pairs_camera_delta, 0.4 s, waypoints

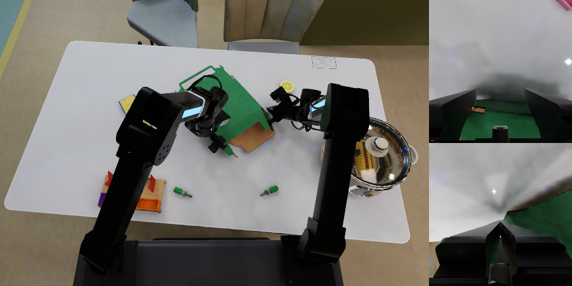R 220 -135 1038, -57 -22 79, -74 55 -38, 0. L -32 -6 899, -2 42 91, -69 -66 29, 70. Camera 912, 0 -40 -92

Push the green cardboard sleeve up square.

R: position x=-1 y=+1 z=+0 rotation rx=+0.0 ry=+0.1 rz=-0.1 | L: position x=+0 y=-2 z=+0 rotation rx=+0.2 ry=-0.3 rz=-0.4 grip=-1
